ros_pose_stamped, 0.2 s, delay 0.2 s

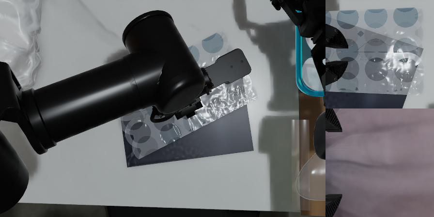R 583 -217 201, 95 16 -28, 16 -99 -3, 105. L 326 3 43, 0 0 -100, -88 -47 0, 23. Camera 298 -2 856, 0 6 -100, 1 -100 -6
right_pose: {position: {x: 0.5830, y: -0.2172, z: 0.2010}, orientation: {x: -0.797, y: -0.057, z: -0.598, w: 0.059}}
right_gripper: {position: 0.1052}
left_pose: {position: {x: 0.3263, y: 0.0030, z: 0.0430}, orientation: {x: 0.856, y: -0.516, z: -0.001, w: 0.002}}
left_gripper: {position: 0.0233}

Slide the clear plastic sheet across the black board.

left_pose: {position: {x: 0.3285, y: 0.0006, z: 0.0334}, orientation: {x: 0.856, y: -0.517, z: 0.000, w: 0.000}}
left_gripper: {position: 0.0224}
